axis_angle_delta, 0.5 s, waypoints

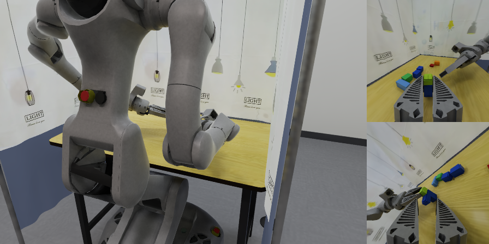R 423 -12 70, 63 73 -25, 30 -53 -79, 60. L 474 66 84, 30 -90 -32, -95 -31 0, 30. Camera -604 -440 529, 86 35 -38, 37 -93 0

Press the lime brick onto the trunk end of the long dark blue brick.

right position: 0.0 0.0 0.0; rotation: 0.49 -0.87 -0.08 0.1; gripper: 6.0
left position: 0.0 0.0 -0.5; rotation: 0.61 0.63 -0.48 0.2; gripper: 0.0
